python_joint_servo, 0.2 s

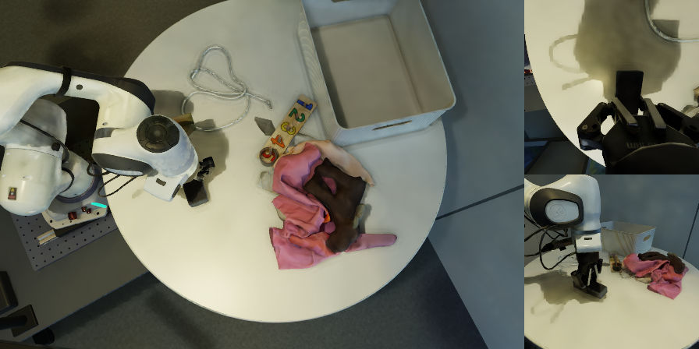R joints -32 -37 1 -166 1 130 67, 276 -161 33, 2 1 -100, 99 -15 1, 45. Camera 311 -468 1056, 12 22 -97, 89 -46 0
arm.servo_j([-0.558, -0.640, 0.024, -2.897, 0.012, 2.277, 1.165])
arm.gripper.move(0.045)

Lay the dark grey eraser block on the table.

arm.servo_j([-0.565, -0.588, 0.049, -2.900, 0.008, 2.323, 1.209])
arm.gripper.move(0.005)
